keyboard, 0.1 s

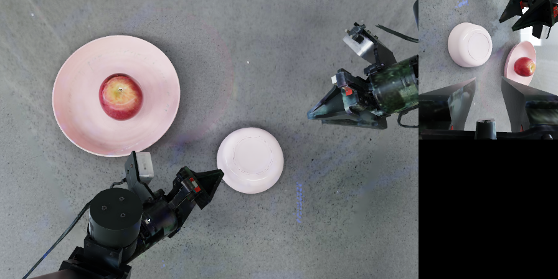R 158 546 155, -67 73 -12, -74 -67 4, 33. L -5 642 67, 68 52 52, -41 85 -32, 84. Camera 719, 0 98 22, 100 0 0

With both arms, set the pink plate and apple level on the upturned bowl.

L> a2 r3 s1
